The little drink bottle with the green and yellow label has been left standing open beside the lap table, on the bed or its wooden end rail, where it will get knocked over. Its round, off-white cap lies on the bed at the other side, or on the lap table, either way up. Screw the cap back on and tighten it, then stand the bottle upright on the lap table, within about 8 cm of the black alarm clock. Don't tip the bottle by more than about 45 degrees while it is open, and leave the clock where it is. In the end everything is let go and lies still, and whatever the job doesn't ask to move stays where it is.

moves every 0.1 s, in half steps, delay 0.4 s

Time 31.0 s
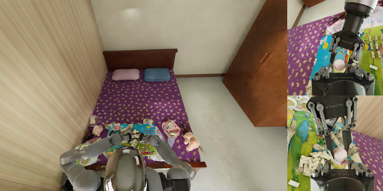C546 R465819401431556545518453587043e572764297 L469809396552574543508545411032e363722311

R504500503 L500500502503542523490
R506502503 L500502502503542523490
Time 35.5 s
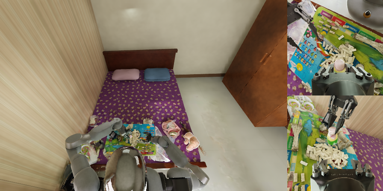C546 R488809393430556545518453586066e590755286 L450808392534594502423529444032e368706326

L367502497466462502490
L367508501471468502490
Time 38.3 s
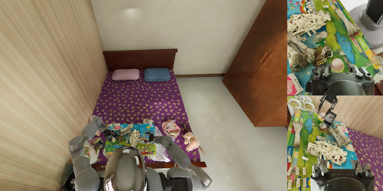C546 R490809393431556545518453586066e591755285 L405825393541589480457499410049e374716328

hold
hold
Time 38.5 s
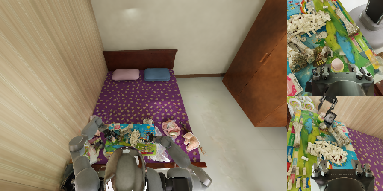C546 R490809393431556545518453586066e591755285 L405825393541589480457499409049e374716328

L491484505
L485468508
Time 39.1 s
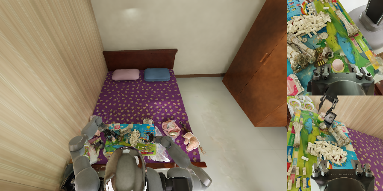C546 R490809393431556545518453586066e591755285 L404822394541589480458499409049e373714328

L485424488e464450479
L493440491e476454487
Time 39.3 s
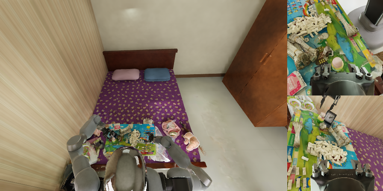C546 R490809393431556545518453586066e591755285 L401814395541589480458499409049e370711326

L495474491
L497494494
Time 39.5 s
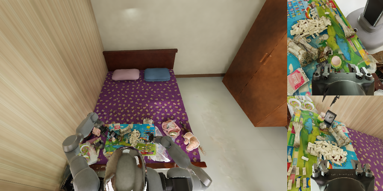C546 R490809393431556545518453586066e591755285 L397805394541589480458499409049e366706324

L501504494
L501504496
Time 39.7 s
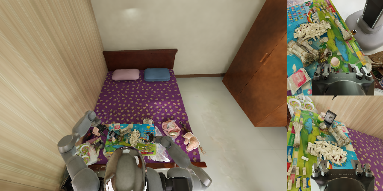C546 R490809393431556545518453586066e591755285 L397798394542589480458500409049e364702323

L499504496
L499504496
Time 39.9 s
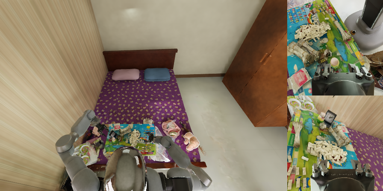C546 R490809393431556545518453586066e591755285 L397797393541589480458500409049e363701322

hold
hold
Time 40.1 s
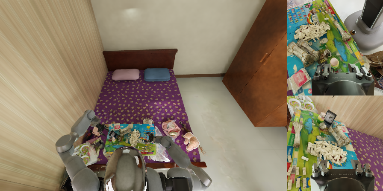C546 R490809393431556545518453586066e591755285 L397797393541589480458500409049e363701322

hold
hold
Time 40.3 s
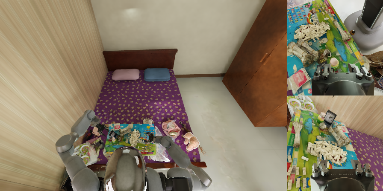C546 R490809393431556545518453586066e591755285 L397797393541589480458499409049e363701322

hold
hold
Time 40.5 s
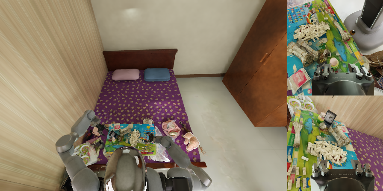C546 R490809393431556545518453586066e591755285 L397797393541589480458499409049e363701322

hold
hold
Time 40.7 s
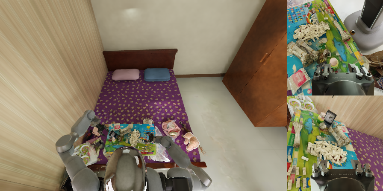C546 R490809393431556545518453586066e591755285 L397797393541589480458499409049e363701322

hold
hold
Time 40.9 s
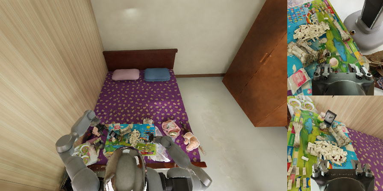C546 R490809393431556545518453586066e591755285 L397797393541589480458499409049e363701322

hold
hold
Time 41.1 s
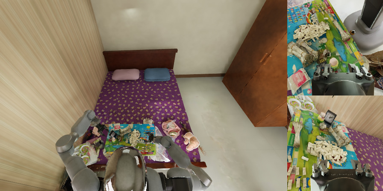C546 R490809393431556545518453586066e591755285 L397797393541589480458499409049e363701322

done
